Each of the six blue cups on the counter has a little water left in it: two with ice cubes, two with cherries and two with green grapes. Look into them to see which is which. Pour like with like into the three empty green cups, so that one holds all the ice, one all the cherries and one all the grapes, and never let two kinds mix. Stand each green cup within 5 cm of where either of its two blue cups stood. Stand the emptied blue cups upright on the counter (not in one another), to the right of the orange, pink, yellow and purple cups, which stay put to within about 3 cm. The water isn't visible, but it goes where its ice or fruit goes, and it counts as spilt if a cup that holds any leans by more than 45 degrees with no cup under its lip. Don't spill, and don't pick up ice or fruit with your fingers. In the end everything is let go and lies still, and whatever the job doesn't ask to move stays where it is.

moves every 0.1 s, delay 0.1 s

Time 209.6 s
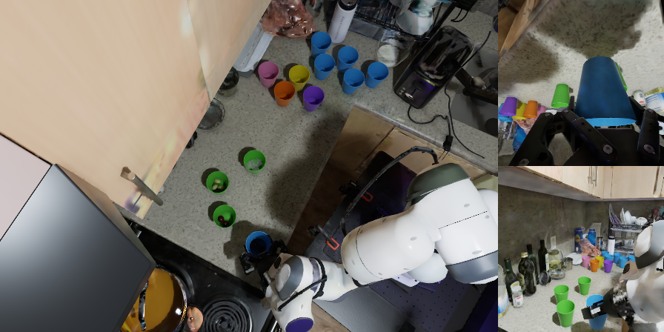C574 R505819278473572563408499461077e594684273

R503494500
R501495500
R500497500
hold
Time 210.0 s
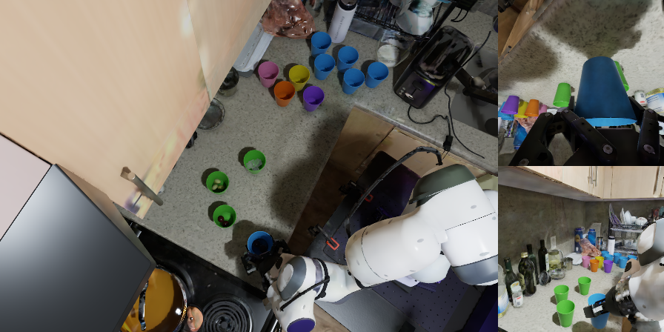C574 R506817278473572563408499461077e596683273

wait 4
R493502504499501500490
R487503508499502500490
R474504514494504498490
R461505517489506496490
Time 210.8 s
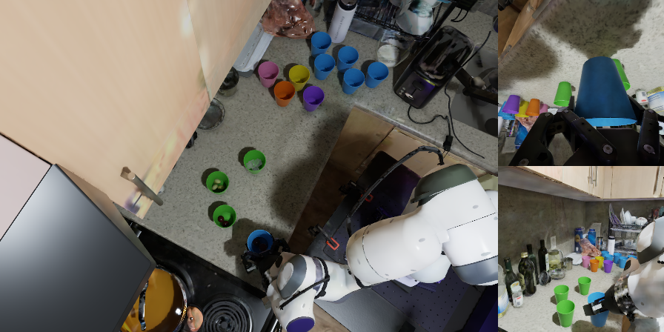C574 R504816280474573563407499463077e595683273

R455507519486507495490
R453508518481507493490
R455510515477506492490
R457511512475506491490
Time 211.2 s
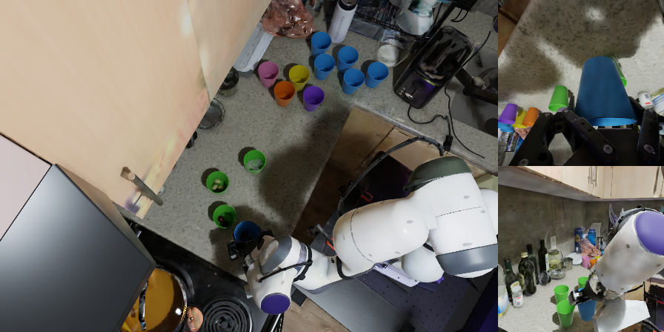C574 R493816286482584552405499470077e591684278

R458510512474506492490
R463511507474506492490
R469513503474505493490
R477515498473505493490
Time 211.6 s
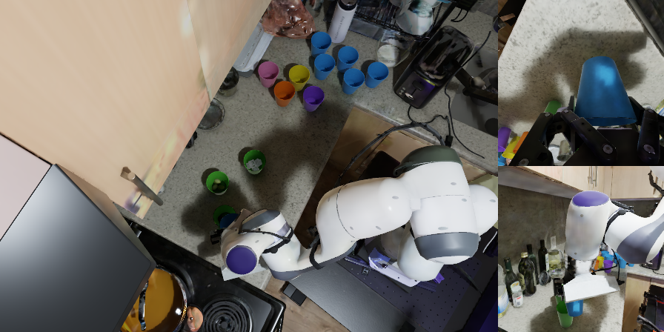C574 R484816290491596528403498477077e585686284

R484516494473505493490
R489516492473506493490
R491516491473506494490
R494517491473506493490
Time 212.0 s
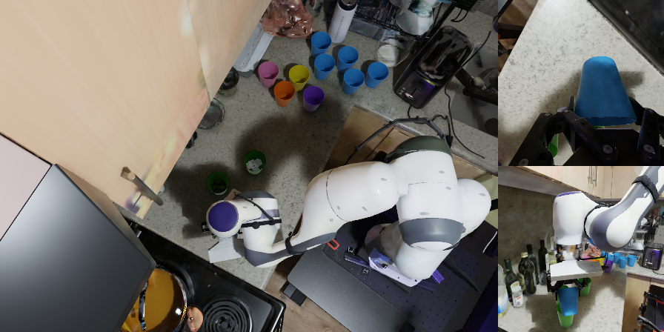C574 R480818290497600501401497483077e581688289

R495518491473505493490
R497520489472505493490
R497521487471505493490
R497521486470505493490
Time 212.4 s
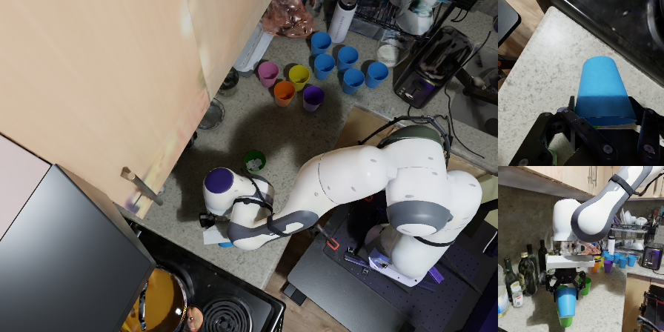C574 R479822289498597476401496490077e578692297

R497521486470505493490
R496518487469504493490
R496515488469503494490
R496510491468501495490
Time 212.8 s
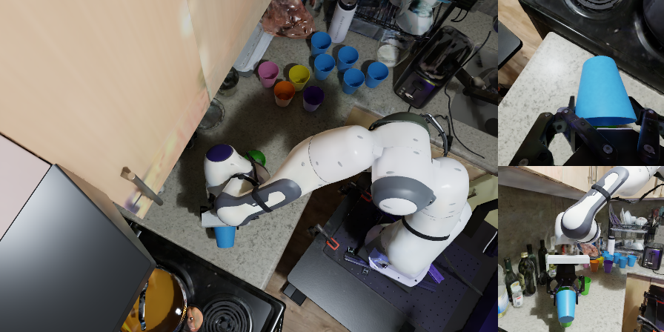C574 R479826288499587451400497496077e574698308

R496506493468500495490
R497502495467499495490
R497499495467499495490
R497498496466499495490
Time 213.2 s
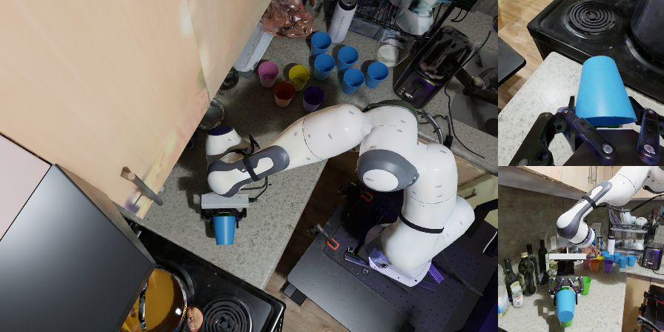C574 R479826289501570428400497497077e572707320

R497497497466499495490
R497497498466499495490
R497497499467499495490
R498498500468498495490
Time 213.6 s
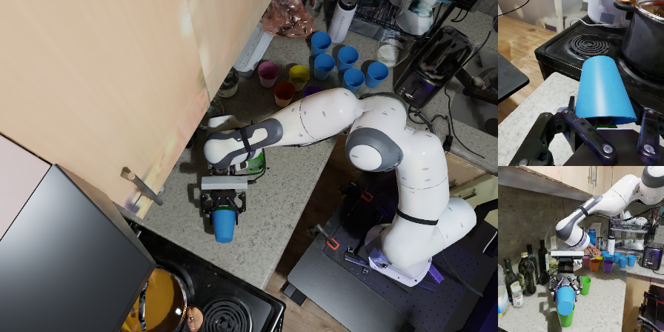C574 R478824290501546411400497497077e571719332

R498499500468498495490
R499501499472498495490
R500503498476498495490
R501505496484498495490
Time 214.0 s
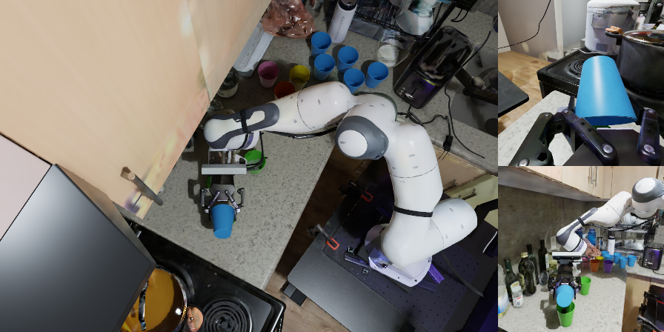C574 R477822292501522403400497498077e570731340

R502506495489497495490
R504505493493497495490
R506505492495496494490
R507505492496496494490
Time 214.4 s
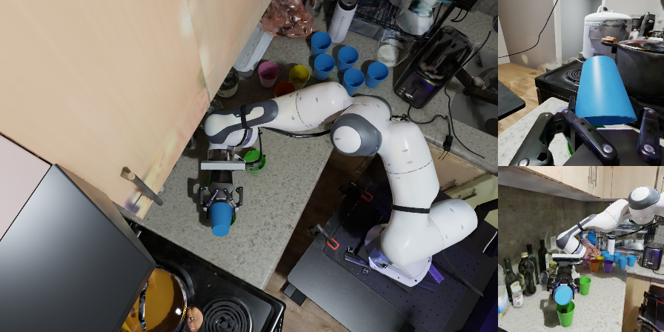C574 R476821292500516401400496499077e569737342

R508507492497496494490
R507508493498497494490
R505509495499498495490
R503507498500498496490
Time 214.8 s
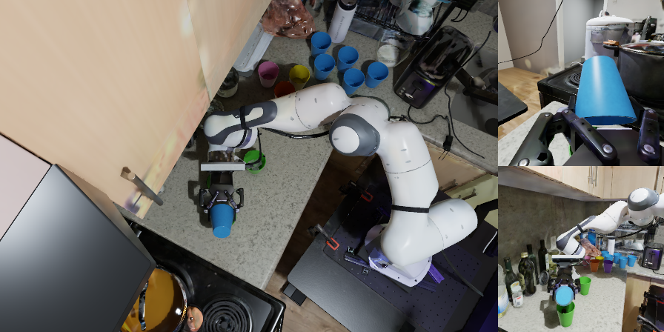C574 R477822290503512401400499497077e568739342

R502505501501499497490
R501502502
R502500502
R502500502
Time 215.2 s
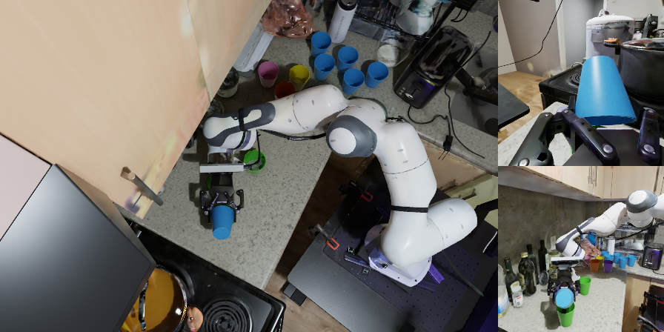C574 R477823290503512401400502497077e568741342

R503500501
R503500500
R502499500
R502499500
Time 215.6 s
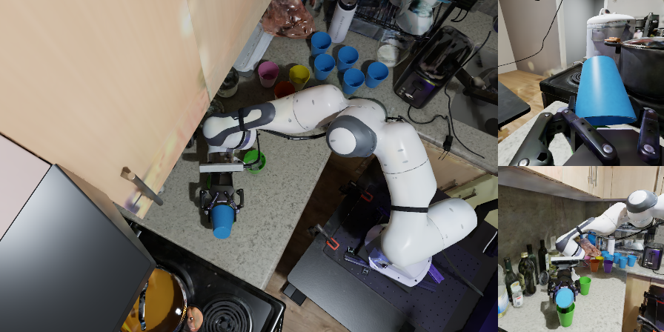C574 R477823291504513401400501496077e568740342

R502499500
R502499500
R502499500
R502499499
R502499499
R502500499
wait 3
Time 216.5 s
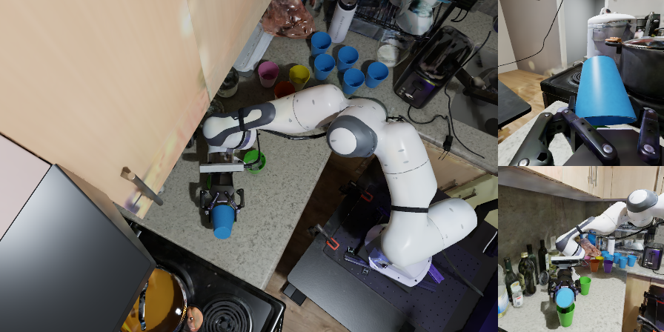C574 R478823290504513401400502496077e568740342

R500500499505500501490
R500499497510500501490
R499500495518500502490
R499500493524501502490
